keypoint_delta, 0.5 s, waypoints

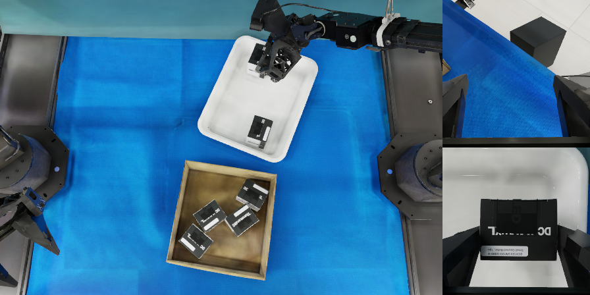R 109 727 435, -45 87 20, 38 -1 92, 58. L -292 554 -32, 53 56 -64, -77 1 -63, 70. Camera 800, 0 96 28, 100 -1 0

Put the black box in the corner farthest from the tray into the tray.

R500520501491498491502499512 L500500500
